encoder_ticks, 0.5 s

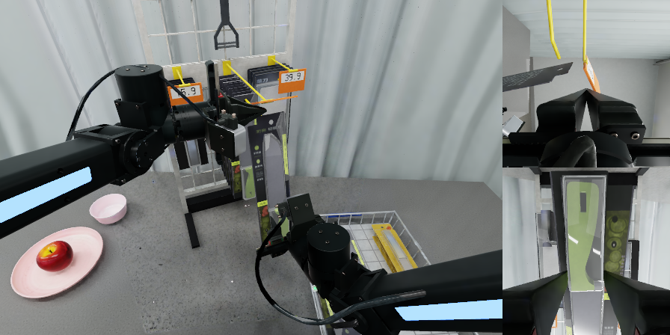R joints 38 80 17 49 20 4, 326 -79 275, 93 28 -22, -29 96 -1, 41. L joints -22 87 72 12 50 91, 358 -32 517, 31 -95 -2, 2 -1 100, 0. Camera -57 3 709, 80 -4 -60, -6 -100 -1
2475,2956,2247,2600,2278,2093,41,1797,3040,2872,2190,2618,3083,0

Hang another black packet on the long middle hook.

2453,3026,2298,2622,2252,2087,0,1797,3040,2872,2190,2618,3083,0
